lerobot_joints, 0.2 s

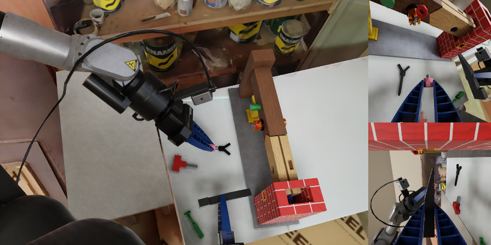R joints 1 -52 56 -120 -54 -24 -34, 284 -6 104, 68 73 -1, -1 0 -100, 16. L joints -65 84 -85 -111 -26 -23 -41, 364 105 97, 21 -79 -57, -62 -56 55, 17. Camera 152 -21 775, 29 28 -91, 69 -72 0
{"right_j1.pos": 0.8, "right_j2.pos": -51.9, "right_j3.pos": 56.3, "right_j4.pos": -120.0, "right_j5.pos": -53.7, "right_j6.pos": -23.9, "right_j7.pos": -34.3, "right_grip.pos": 16, "left_j1.pos": -64.5, "left_j2.pos": 83.7, "left_j3.pos": -84.9, "left_j4.pos": -110.7, "left_j5.pos": -26.0, "left_j6.pos": -23.4, "left_j7.pos": -40.7, "left_grip.pos": 17}

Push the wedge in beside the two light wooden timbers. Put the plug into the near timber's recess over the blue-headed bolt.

{"right_j1.pos": 0.8, "right_j2.pos": -51.9, "right_j3.pos": 56.3, "right_j4.pos": -120.0, "right_j5.pos": -53.7, "right_j6.pos": -23.9, "right_j7.pos": -34.3, "right_grip.pos": 0, "left_j1.pos": -68.6, "left_j2.pos": 76.0, "left_j3.pos": -85.2, "left_j4.pos": -109.7, "left_j5.pos": -27.3, "left_j6.pos": -19.6, "left_j7.pos": -53.3, "left_grip.pos": 0}
